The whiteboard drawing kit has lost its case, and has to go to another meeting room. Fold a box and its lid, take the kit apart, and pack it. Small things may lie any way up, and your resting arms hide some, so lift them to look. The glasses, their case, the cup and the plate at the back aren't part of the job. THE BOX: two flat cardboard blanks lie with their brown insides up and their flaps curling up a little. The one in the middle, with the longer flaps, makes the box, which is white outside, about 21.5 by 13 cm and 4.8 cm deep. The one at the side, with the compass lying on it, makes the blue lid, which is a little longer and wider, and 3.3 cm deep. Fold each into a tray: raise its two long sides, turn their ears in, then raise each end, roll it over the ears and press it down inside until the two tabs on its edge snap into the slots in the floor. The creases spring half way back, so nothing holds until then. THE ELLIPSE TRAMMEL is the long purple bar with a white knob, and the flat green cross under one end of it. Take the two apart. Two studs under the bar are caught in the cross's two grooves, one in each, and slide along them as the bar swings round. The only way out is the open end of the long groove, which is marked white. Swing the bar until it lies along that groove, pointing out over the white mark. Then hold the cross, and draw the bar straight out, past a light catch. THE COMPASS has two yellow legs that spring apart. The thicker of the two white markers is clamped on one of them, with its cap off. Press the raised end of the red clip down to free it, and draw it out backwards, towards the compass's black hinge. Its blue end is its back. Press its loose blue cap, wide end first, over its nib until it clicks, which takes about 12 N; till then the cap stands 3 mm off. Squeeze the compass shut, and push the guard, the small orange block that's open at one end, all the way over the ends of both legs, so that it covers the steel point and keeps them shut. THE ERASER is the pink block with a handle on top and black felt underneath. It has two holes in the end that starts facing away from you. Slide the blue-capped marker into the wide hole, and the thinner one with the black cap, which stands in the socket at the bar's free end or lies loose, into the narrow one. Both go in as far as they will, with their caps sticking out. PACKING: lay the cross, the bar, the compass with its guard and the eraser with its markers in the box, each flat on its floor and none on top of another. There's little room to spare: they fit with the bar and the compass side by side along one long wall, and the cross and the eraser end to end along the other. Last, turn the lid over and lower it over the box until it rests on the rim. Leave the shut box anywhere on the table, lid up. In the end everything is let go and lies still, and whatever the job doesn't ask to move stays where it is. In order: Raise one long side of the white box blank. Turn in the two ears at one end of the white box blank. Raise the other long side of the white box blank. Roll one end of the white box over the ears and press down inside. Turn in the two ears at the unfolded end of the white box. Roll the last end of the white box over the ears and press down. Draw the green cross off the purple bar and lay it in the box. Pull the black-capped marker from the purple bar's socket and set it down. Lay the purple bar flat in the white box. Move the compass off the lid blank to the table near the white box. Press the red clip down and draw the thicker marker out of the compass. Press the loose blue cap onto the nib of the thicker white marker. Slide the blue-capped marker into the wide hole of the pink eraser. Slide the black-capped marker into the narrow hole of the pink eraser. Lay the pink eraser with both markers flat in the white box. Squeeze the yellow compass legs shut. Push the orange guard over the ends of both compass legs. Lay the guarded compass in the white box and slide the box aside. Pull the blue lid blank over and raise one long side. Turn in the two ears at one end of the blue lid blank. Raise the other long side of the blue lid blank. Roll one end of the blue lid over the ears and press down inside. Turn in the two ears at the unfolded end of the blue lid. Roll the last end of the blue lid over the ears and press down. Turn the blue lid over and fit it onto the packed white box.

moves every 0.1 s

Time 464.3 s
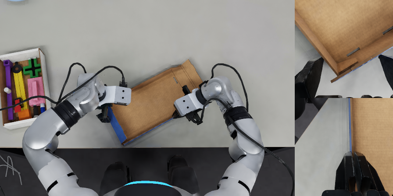C573 R520726305438572469452496588002e559681276 L470726311517597485498485401073e440671281

R497501503500503502499 L501496499483484498500
R497501503500503501499 L502498500488479498500
R497501503500503501499 L504499500492476499500
R497501503500504501499 L506500502496475501500e505494504
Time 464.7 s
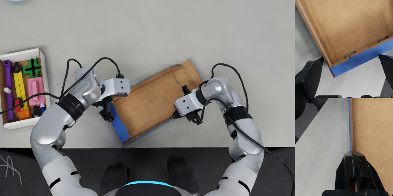C573 R520726304438572469452496588002e559681276 L471725311523595477520472406073e444671283

R497501503500504501499 L506501503498475503500e506495504
R497501503500503502499 L503502501498484503500
R497501503500503502499 L500501500499492502500
R497500503500503502499 L499500500499497501500
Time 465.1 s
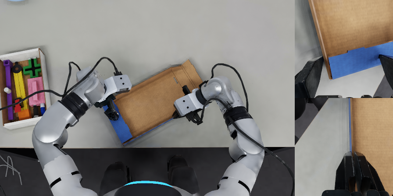C573 R520726304438572469452497588002e559681276 L472725311524595480535472411073e445670284

R497500503500503502499
R497501503500503502499
R497501503500503502499
R497501503500503502499
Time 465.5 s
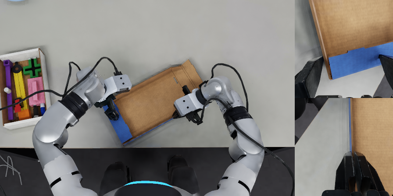C573 R520726304438572469452497588002e559681276 L473725311524595480535472411073e445670284

R497501503500503502499
R497501503500503502499 L498500501
R497501503500503502499 L498499502
R497501503500504502499 L499501503502495506500
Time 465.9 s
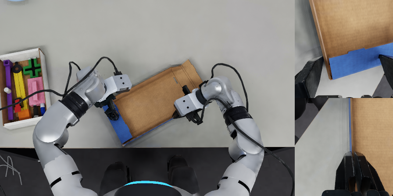C573 R520726304438572469452496587002e559681276 L473725311524595479537471412073e446670284

R497501503500504502499 L501503503504492511500
R497500503500504502499 L500505503509492516500
R497501503500504502499 L499505503511495517500
R497501503500503502499 L495506502514495515500
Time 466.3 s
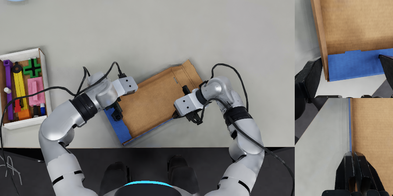C573 R520726304438572469452496588002e559681276 L473727311508599490547487413073e448671285

R497501503500503502499e499495503 L492507501515494514500
R497501503500503502499e500495502 L494503501511496508500
R497501503500503502499 L496499502506498504500
R498501503500504502499 L494498502507493498507
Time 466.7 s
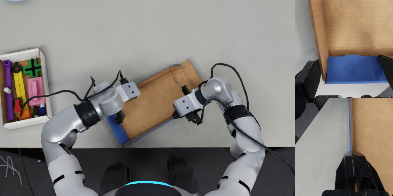C573 R520726304439572469451496587002e559680277 L472729311501600500551500414074e447675284

R498500504500504502499 L492499502510486495507
R498501503500504502499 L493498498510482491500
R498501503500504501499 L494498496510482490500
R498500503500504501499 L494496498511483490500
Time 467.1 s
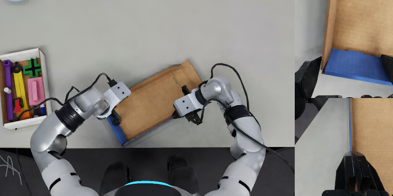C573 R520726304438572469451496587002e559680277 L470730310510599512567503426079e440678279

R498501504499504501499 L494495500512483490500
R499500504500504502499 L492494500512483491500
R499500504500504502499 L490495500513482492500e475499473
R499500504500504502499 L489495500513482492500e476495472
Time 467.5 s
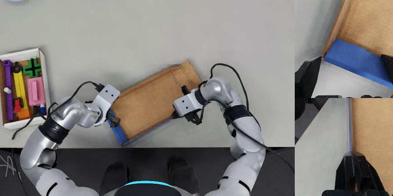C573 R520726304438572469452496587002e559679277 L468729309519594528582501443080e433683271

R499501504500504501499e499495502 L490497499512482492500
R499501504500504501499e500495502 L494499499507489496500
R500501503500504501499 L494498501504495500500
R497500500500508502499 L492499505501499502482
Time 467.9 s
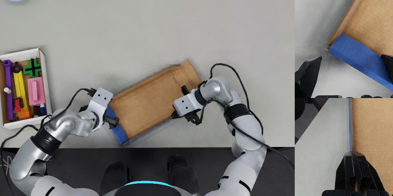C573 R519726304438572470452496588002e560678277 L467729308522591536588498452076e429682265

R494501496499512502499 L490500510500500502482
R491501493499515501499 L487501512501499503491
R490501491498515501499 L485502512501498504500
R487501488498517501498 L487503511503496503476
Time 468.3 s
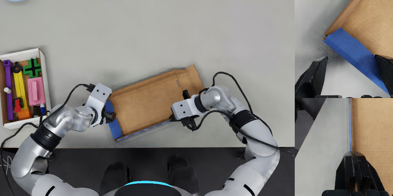C573 R517726302433572480467495594002e566675273 L467729312523590536588497452057e429682266

R484501487498520501499 L488502511505495502476
R484501486498521501499 L488502511507492502488
R484501487497521501499 L487502510507490502500
R489501492498514501499 L490501506505493502500
